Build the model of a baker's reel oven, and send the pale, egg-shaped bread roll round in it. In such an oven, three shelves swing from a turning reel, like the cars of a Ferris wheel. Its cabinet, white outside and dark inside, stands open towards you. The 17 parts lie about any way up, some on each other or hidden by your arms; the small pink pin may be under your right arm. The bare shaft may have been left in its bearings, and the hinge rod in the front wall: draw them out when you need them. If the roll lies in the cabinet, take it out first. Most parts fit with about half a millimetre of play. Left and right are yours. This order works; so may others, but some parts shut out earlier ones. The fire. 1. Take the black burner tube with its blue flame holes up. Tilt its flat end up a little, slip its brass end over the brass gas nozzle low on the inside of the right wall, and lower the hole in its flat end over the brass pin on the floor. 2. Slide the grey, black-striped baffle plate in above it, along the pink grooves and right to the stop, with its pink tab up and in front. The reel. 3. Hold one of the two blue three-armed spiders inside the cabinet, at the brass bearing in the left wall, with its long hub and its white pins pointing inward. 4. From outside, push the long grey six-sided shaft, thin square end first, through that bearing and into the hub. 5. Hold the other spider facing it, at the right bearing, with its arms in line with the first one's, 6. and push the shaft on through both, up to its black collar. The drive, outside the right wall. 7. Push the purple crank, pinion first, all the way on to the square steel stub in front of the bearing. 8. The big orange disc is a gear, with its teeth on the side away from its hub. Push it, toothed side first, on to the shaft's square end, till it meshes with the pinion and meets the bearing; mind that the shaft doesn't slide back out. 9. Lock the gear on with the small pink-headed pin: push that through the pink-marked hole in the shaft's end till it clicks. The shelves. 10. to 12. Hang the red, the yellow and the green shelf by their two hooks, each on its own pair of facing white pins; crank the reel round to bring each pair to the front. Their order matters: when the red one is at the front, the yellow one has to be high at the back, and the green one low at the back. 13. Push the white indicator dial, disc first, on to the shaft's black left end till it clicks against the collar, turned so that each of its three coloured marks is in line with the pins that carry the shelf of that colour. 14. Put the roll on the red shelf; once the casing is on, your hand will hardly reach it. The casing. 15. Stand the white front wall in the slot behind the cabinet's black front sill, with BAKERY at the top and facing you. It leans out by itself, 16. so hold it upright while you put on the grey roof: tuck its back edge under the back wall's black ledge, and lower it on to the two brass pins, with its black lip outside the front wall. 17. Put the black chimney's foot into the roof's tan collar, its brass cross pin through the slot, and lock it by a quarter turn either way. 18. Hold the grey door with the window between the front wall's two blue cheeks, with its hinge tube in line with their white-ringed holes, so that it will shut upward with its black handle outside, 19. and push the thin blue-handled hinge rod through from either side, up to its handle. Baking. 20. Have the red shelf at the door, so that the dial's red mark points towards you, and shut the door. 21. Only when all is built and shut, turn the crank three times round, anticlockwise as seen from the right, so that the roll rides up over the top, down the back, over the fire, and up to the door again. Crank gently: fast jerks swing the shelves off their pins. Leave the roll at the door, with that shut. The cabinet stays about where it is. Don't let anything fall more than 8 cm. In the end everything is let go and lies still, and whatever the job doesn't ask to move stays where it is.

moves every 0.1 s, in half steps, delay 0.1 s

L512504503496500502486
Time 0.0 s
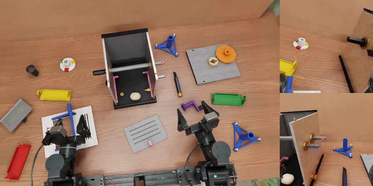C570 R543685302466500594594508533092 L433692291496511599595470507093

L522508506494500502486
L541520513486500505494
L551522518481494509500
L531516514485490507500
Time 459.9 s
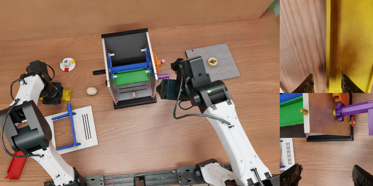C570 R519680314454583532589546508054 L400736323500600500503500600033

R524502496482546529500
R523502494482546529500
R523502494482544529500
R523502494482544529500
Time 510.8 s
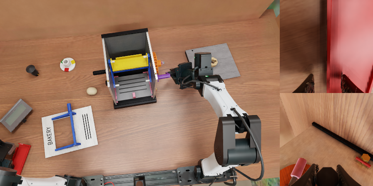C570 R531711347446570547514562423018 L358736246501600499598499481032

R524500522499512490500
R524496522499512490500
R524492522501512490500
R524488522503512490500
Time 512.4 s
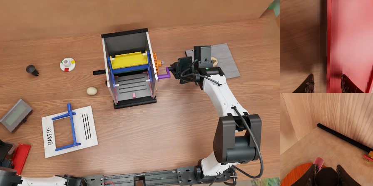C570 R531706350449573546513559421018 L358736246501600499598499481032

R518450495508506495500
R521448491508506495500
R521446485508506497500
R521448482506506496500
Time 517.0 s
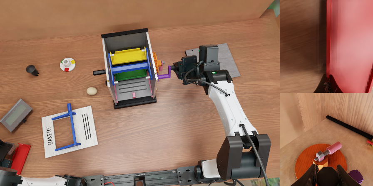C570 R531694345449570551513564424018 L358736246501600499598499481004

R519520483494506494500
R519520481492506493500
R519520481492506495500 L500500500500500500504
R519520483494506496500
R519520481494506494500
R519522481492506493500
R520522479492506493500
R519520481492506493500
R519520481494506494500
R519520483494506494500
R519520481492506493500
R519520481492506495500
R519520483494506496500
R519520483494506494500
R519520481492506493500
R519522481492506493500
R519520483494506494500
R519520481494506494500
R519520481492506493500
R519520481492506495500
R519520483494506496500
R519520483494506494500
R519522481492506493500
R520522479492506493500
R519520481492506493500
R519520481494506494500
R519520483494506494500
R519520481492506493540 L500494500
R521522482492506493540 L500488500
R521514487496506494533 L500472502
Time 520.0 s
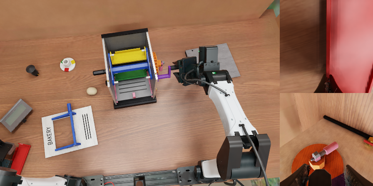C570 R532695344449571549513562423046 L358736246501600499598499481003

R519510493498506494514 L498456504
R519508493498506494506 L501440520502504504500
R519508493498506494500 L503426536501506508500
R521508491500506494500 L514428561501508512500
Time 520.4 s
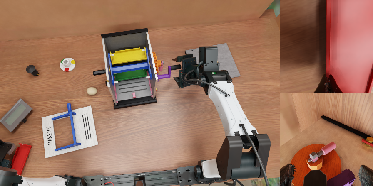C570 R532695343449571548513562422069 L360733247505600498598494480003

R523506492500506494500 L521436574501510514500
R521506491500506494500 L525448568499506510500
R527496492500506494500 L534454563499506508500
R533492488500506494500 L536456563499506510500
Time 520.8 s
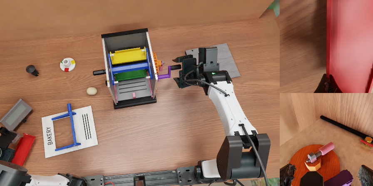C570 R532696343449572548513561422069 L365726258503600497596496473003

R539484487502506494500 L541456567501506512500
R533478492506504494500 L531462546501502510500
R535466490508502495500 L539466541499502508500
R539456487508502497500 L551468540498504506500
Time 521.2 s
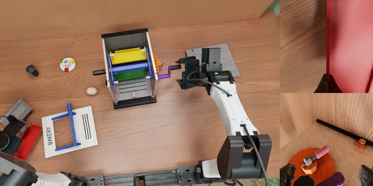C570 R535697341451574546512558419069 L371723268500600497594499467003

R545446487510502497500 L562466553500508506500
R536446495514500497500 L548470536502504506500
R533446492517498493500 L552474528500502506500
R531448488517496491500 L562474529500504506500
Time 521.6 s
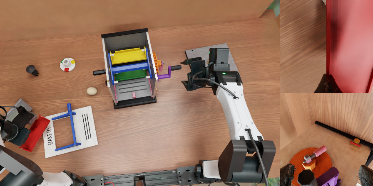C570 R540695339451575545512557418069 L379719276497600496592501461003

R535442487519496491500 L578472536498508504500
R531446494519496491500 L559478520
R523452494523494488500 L557478514500502504500
R519458489525492486500 L565476517500504506500
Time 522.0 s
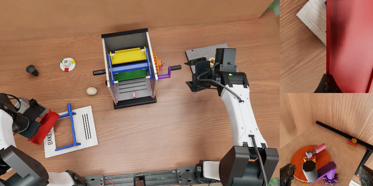C570 R543691337452574546515559421069 L389716282496600495590501456003

R519460481527490482500 L583472520500508506500
R519472483521492483500 L561478510502504506500
R517486481519492481500 L560482502502502506500
R518492479522492478500 L568480499500504506500
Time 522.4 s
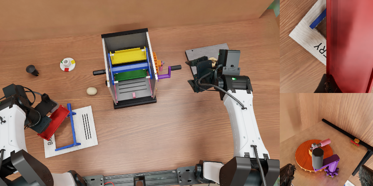C570 R543686335452572551522566428069 L399713287493600496587504450003

R518492475524490476500 L584478504500508506500
R517488481522492478500 L562482501500504504500
R517490483522492478500 L561482492502504506500
R515494481524490476500 L567480487502506506500
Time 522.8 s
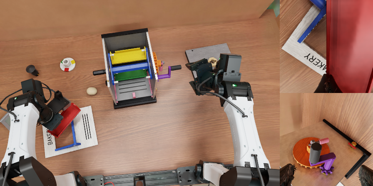C570 R544685333454570555531570436069 L411711290492600497583505445003

R514494475524488474500 L583476486502510506500
R513492481520492477500 L559482488502504504500
R511492481522492478500 L555484482502502506500
R509494481524490476500 L562484474504504506500
